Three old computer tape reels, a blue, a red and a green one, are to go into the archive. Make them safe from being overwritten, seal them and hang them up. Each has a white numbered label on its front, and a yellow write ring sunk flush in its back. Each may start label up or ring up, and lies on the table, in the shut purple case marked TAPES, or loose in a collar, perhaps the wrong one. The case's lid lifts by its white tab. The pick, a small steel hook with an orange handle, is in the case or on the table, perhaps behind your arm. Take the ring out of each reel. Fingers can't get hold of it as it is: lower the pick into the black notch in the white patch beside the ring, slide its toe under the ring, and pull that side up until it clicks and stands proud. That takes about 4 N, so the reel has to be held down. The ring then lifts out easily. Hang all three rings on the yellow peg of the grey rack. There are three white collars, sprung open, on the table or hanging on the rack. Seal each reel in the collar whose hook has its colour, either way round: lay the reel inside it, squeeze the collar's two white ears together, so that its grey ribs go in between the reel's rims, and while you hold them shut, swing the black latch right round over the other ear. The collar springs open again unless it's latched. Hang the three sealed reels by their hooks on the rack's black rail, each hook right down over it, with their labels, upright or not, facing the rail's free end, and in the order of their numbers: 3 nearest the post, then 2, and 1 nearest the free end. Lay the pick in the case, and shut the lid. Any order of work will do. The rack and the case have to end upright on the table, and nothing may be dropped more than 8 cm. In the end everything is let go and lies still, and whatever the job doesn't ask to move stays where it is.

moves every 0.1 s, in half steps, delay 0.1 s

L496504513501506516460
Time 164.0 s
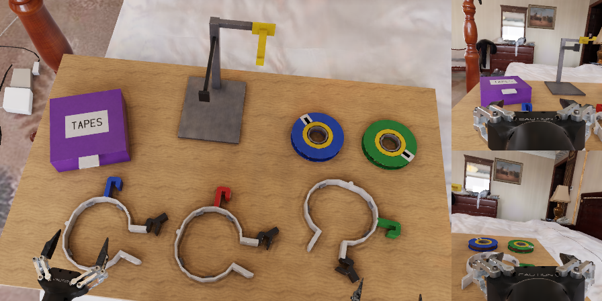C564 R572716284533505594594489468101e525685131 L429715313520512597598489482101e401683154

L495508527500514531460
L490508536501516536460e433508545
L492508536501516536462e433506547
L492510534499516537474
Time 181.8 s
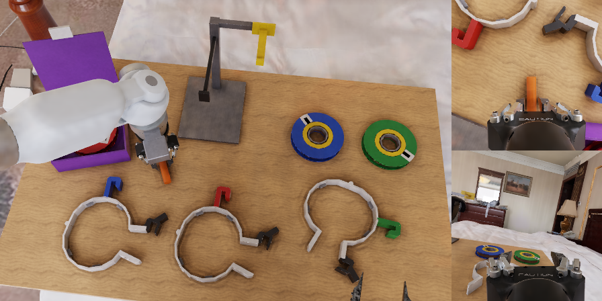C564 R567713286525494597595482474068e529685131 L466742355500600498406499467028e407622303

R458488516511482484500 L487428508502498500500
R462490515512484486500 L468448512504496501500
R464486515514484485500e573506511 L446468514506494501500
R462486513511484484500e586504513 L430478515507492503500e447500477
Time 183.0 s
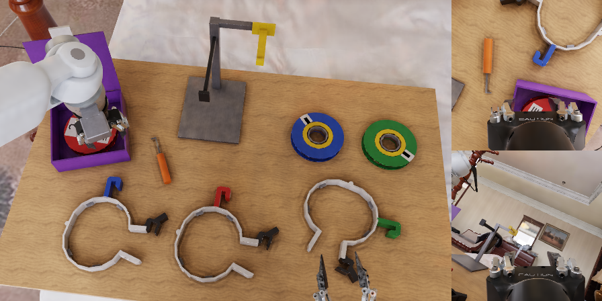C564 R548705294487468594590456498060e560691138 L437725363496600506410499456063e388616292

R464486515513484483500e547514532 L433488524509486504500e466516480
R468486512512486486500e554508531 L445492520509488502500
R477492508506490491500 L462494515506492501500
R479492508506490491500 L470498516507490503500
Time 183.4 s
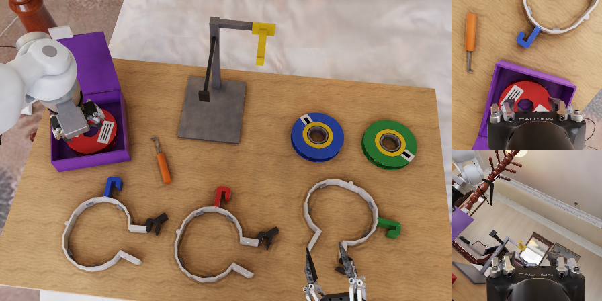C564 R542702297472462588584446503060e568694144 L423723368492599511414499449063e382618288

R479492508506490491500 L473502517509490504500
R483494507507492493500e541500523 L476504515507492503500
R485496505505494495500e545494522 L479504508504494501500
R487498504503494495500 L483502509504494501500
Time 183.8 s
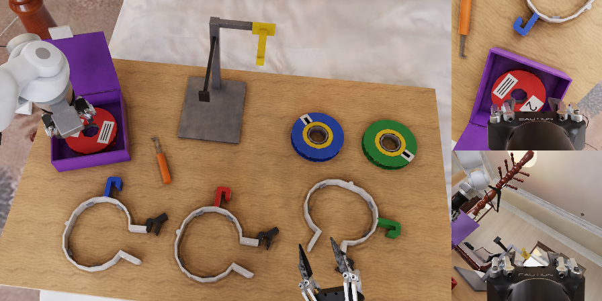C564 R538700299465459584581441505060e573695148 L418724371489598516417500444063e380618287

R489498504503496495500 L485504507504494501500
R491496504503496495500 L487504508504496501500
R491496504503496495500e540488519 L487504506502496502500
R488498502503496495500e549484522 L487504506502494502500
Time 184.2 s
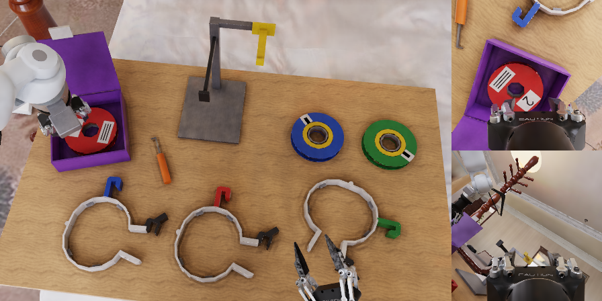C564 R537699300462458582579439506060e577695151 L415724373487598518419501441063e380619286

R490502502 L491502504
R496502501 L496502501
Re511496504
Re509496504
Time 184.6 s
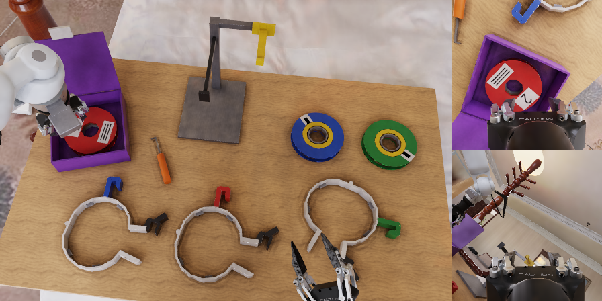C564 R535699300460458581578438506060e583693153 L414725373486597519421501439063e380619286

hold
hold
hold
L496520499
L494540499
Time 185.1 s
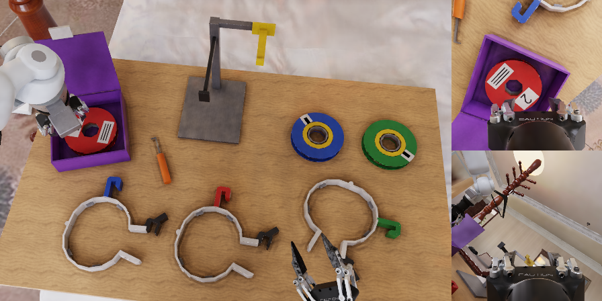C564 R535699300460458581578437506060e584693153 L414725373487597519421501439063e380619287

L493550495500500502500
L497540496
L502530498
L502524500
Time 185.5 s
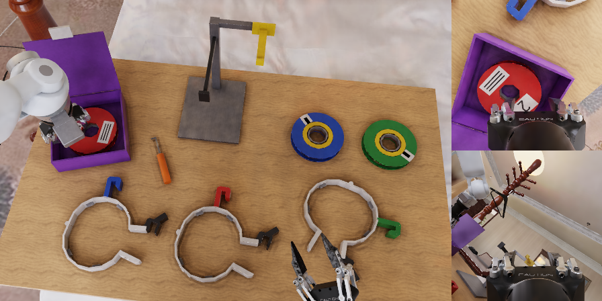C564 R535699300460458581578437506060e584693154 L413734373486597519421501439063e380622288

L500520500
L502518500
L502516502
L500514502
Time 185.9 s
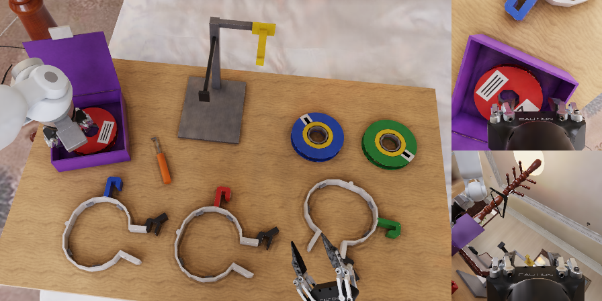C564 R535699300460458581578437506060e584693154 L413738373486597519421501439063e381624289

L500512500e496514501
L500510500e496514501
L504508501
L502502502500500500460
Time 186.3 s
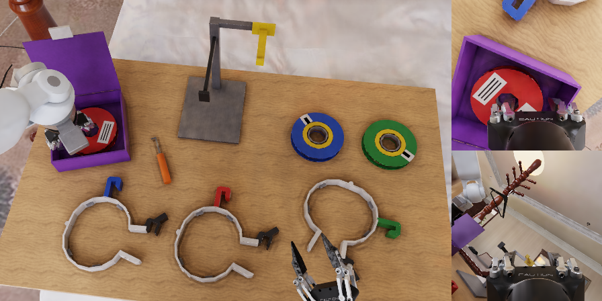C564 R535699300460458581578437506060e584693154 L412741373486597519421500439063e381626289

L502500502500500500460
L503498504502500500460
L502498502500500500460
L504498501500500498460
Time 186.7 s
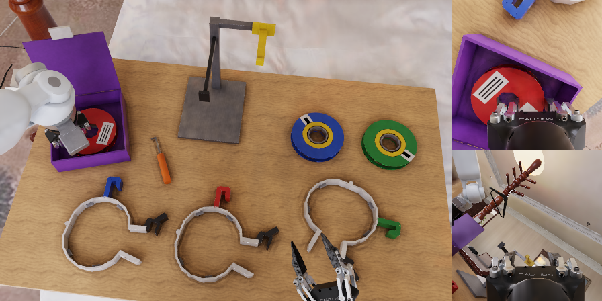C564 R535699300460458581578437506060e584693154 L412741373485597519421500439043e381626289

L504498501500500498460
hold
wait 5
R485498505505492495500 L500470500
R470496512512484488500 L500440500
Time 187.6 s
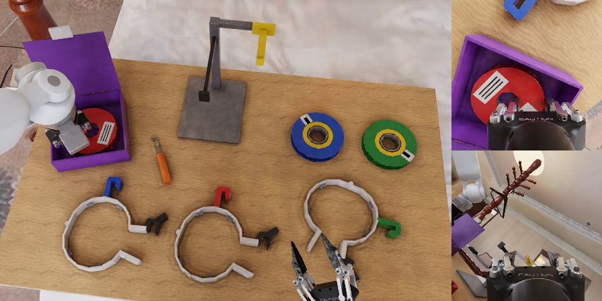C564 R535699300458458581577437507060e584693155 L413740373486597519421500439043e381626289

R464494515514482485500e541510558 L501420504
R479498510509490492500e544494543 L502450502
R473496509510486490500 L515458491503506495490
R459498512514480485500 L528450477505510493490
